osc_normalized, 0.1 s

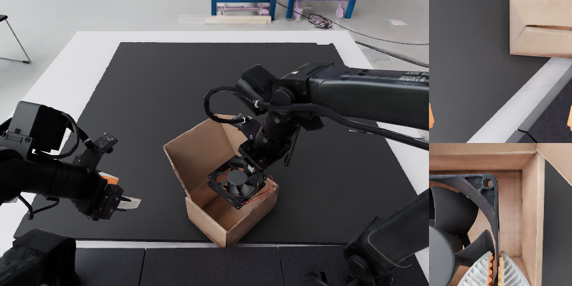R 208 -94 141, 20 19 -96, 67 -74 -1, 4. L 128 167 169, 37 -57 -73, -71 -68 17, 82. Camera -215 -9 624, 72 0 -69, -1 -100 -1

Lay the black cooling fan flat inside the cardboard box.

[0.014, 0.036, -0.038, 0.014, -0.022, -0.016, 1.00, 0.000, 0.000, 0.000, 0.000, 0.000, 0.000, -0.81]
